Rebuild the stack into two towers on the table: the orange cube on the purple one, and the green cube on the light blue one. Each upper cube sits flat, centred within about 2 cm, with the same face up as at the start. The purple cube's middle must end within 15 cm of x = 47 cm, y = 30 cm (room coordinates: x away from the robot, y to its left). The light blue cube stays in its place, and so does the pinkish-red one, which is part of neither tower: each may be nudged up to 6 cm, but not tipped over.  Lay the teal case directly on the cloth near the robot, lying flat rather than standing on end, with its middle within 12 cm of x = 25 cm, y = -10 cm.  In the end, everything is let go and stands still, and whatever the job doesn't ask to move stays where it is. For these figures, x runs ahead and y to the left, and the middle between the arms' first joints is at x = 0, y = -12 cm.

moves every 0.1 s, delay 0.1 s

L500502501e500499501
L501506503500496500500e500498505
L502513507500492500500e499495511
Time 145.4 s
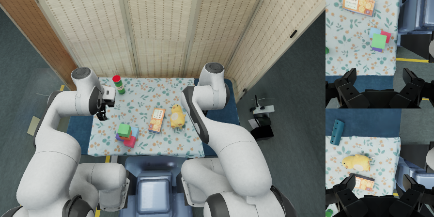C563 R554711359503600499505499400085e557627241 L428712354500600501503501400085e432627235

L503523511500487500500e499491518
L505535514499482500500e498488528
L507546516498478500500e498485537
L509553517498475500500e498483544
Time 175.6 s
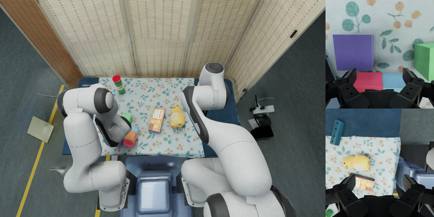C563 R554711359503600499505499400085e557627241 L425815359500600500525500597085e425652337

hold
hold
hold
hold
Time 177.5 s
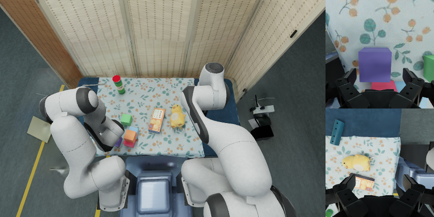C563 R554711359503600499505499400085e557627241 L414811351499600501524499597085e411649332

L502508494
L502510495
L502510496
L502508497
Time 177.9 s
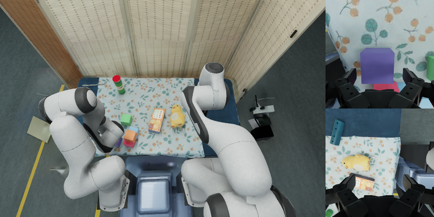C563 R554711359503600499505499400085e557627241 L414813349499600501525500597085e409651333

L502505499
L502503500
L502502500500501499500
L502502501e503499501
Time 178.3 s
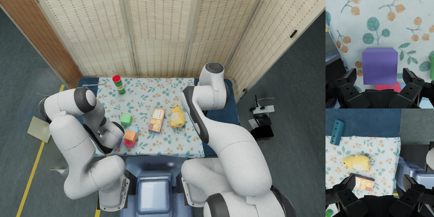C563 R554711359503600499505499400085e557627241 L414814348499600500526500597085e408653334

L501502501
L501502500
L501502498
L502501498
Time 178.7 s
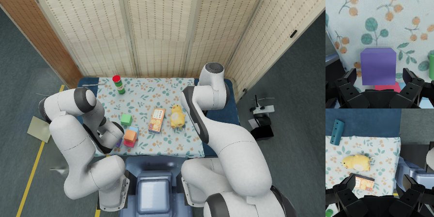C563 R554711359503600499505499400085e557627241 L414814349499600501527499596085e408653334

L502501497
L502500496
L502499497
L502499498
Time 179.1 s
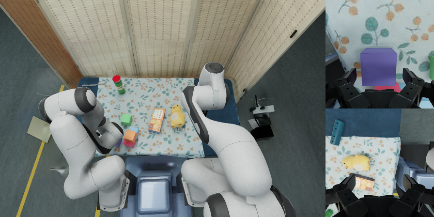C563 R554711359503600499505499400085e557627241 L414815349500600500526500596085e408653334

L501498499
L500498500
L499498501
L499498501
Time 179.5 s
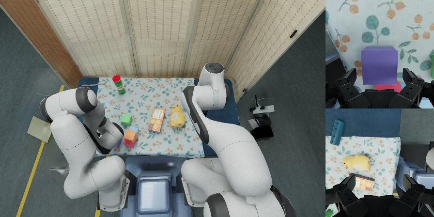C563 R554711359503600499505499400085e557627241 L414815348500600500527500596085e409653334

L499498501
L499498501
L499498501
L499498501
L499498501
L499498501
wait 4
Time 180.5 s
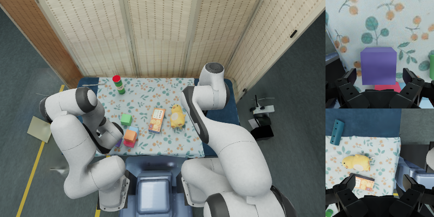C563 R554711359503600499505499400085e557627241 L414815349500600500526500596085e409653334

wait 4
L500506500
L500511501
L499516501
L499522502
L499527502
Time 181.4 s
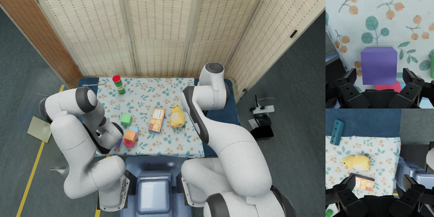C563 R554711359503600499505499400085e557627241 L414815348500600500527500596085e409653334

L499530505502499501500
L498531506
L499531505
L500529505
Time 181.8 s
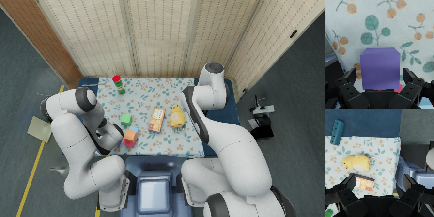C563 R554711359503600499505499400085e557627241 L414819348500600500528500596085e406658337

L500527506e492530514
L500523506e495526512
L499521506
L498517505
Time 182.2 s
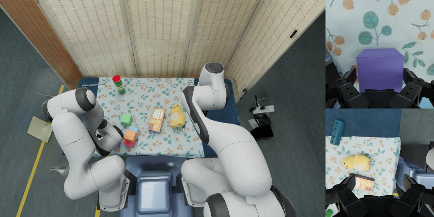C563 R554711359503600499505499400085e557627241 L414824348501600500528499596085e404663339

L499514505
L500512505501499502460
L500511505501499502460
L500510504501499502460
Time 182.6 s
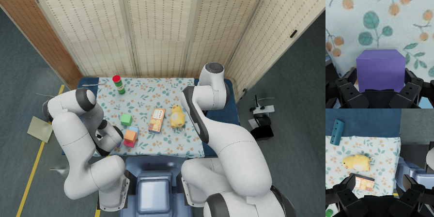C563 R554711359503600499505499400085e557627241 L414825348501600500528499596075e404664339

L500510504500499502460
L500509502500499501460
L501508501499499501460
L501506501499499501460e508504505
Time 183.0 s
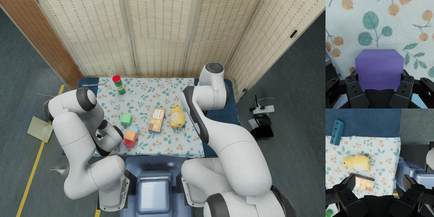C563 R554711359503600499505499400085e557627241 L414825348501600500528499596062e404664340

L501504501
L501500501
L501496500
L500486499
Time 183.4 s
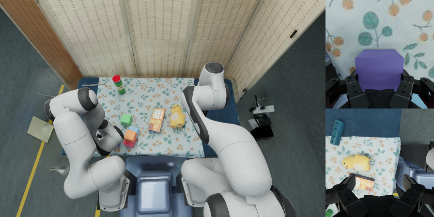C563 R554711359503600499505499400085e557627241 L414825348500600500527500596062e405664340

L500476499497499499490
L495469506496499499490e531458483
L490464514495499500490
L486469527498499501490
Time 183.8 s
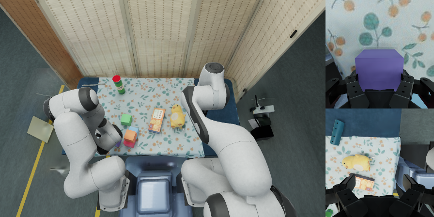C563 R554711359503600499505499400085e557627241 L413822349502600497527502596062e408659338

L486477537
L488490539502499501490
L488503536502498501490
L490512529502498500490
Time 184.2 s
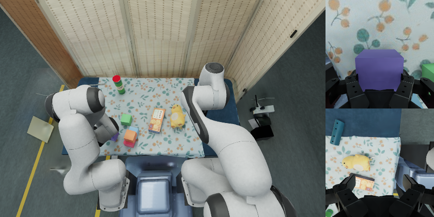C563 R554711359503600499505499400085e557627241 L408815358500600497528502596062e417650335

L492518523
L494522519501499500490
L494524517502499500490
L496520513
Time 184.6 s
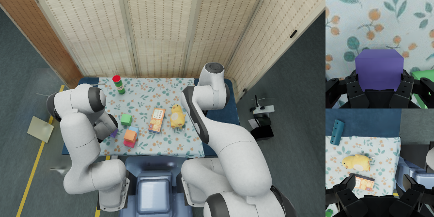C563 R554711359503600499505499400085e557627241 L405817365500600499527500596062e417653336

L496520510
L497519507
L499518507
L500518506
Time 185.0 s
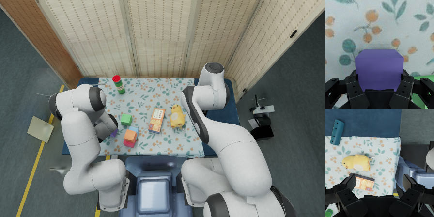C563 R554711359503600499505499400085e557627241 L404820366500600500526500597062e416656339

L500518506
L500518505
L500516505
L500513505
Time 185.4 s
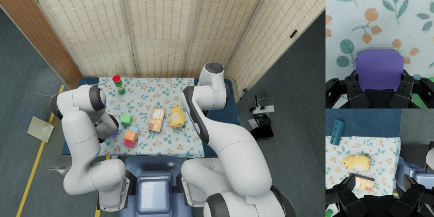C563 R554711359503600499505499400085e557627241 L404823366500600500525501597062e415659340

L500511505
L500509504501502500490
L500508504
L500507504
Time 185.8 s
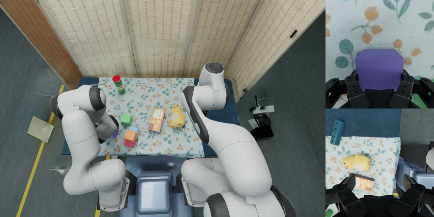C563 R554711359503600499505499400085e557627241 L404825366500600499525501597062e415661341

L500507504
L500507504
L500507504
L501506503
L500504502
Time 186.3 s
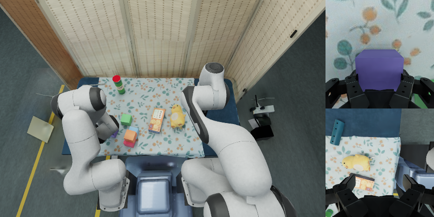C563 R554711359503600499505499400085e557627241 L404825367499600500527500596062e414661341

L500504501
L500504501
L500504500
L500504500
L500504500499499500523
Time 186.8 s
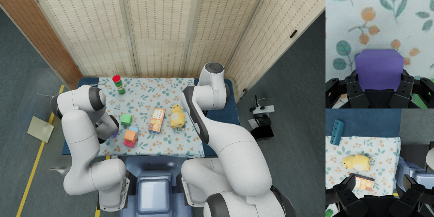C563 R554711359503600499505499400085e557627241 L404825367500600500527500596062e414662341

L500504500499499500523
L500504500499499500523
L500503499499499500516
hold
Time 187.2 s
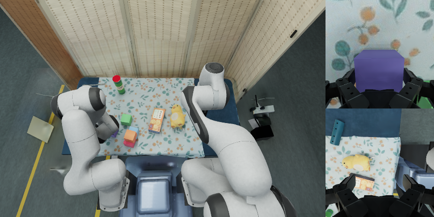C563 R554711359503600499505499400085e557627241 L405826367500600500527500596083e414662342

L500498499
L500483497
L501470496498499500500
L507449490497499499500
